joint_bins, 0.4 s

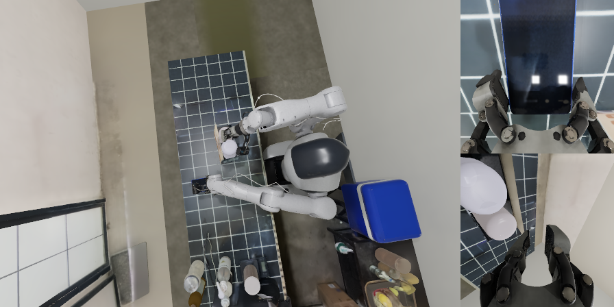R joints -73 92 96 -101 3 -43 2, 460 -199 384, 68 5 -73, 73 6 68, 23. L joints 153 107 -105 -35 -89 21 -51, 622 33 39, 32 0 -95, 0 -100 0, 101. Camera 449 17 1332, -1 -13 -99, -99 15 -1

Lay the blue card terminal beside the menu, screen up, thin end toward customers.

128 128 128 128 128 128 128 51 131 126 120 130 138 131 128 127
